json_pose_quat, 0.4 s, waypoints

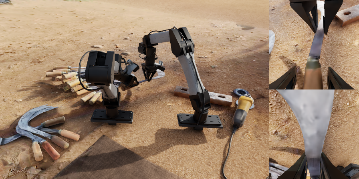R 297 42 118, -20 5 -98, -86 -49 15, 24. L 236 128 128, 58 -54 -61, -71 -71 -4, 51. Camera -742 54 701, 84 6 -54, 7 -100 0
{"right": {"position": [0.297, 0.042, 0.118], "rotation": [0.028, 0.856, -0.507, -0.102], "gripper": 0.024}, "left": {"position": [0.236, 0.128, 0.128], "rotation": [0.152, 0.825, -0.352, 0.416], "gripper": 0.051}}

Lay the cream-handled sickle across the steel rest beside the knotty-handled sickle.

{"right": {"position": [0.298, 0.041, 0.124], "rotation": [0.021, 0.858, -0.504, -0.098], "gripper": 0.000}, "left": {"position": [0.217, 0.148, 0.148], "rotation": [0.148, 0.838, -0.349, 0.393], "gripper": 0.052}}
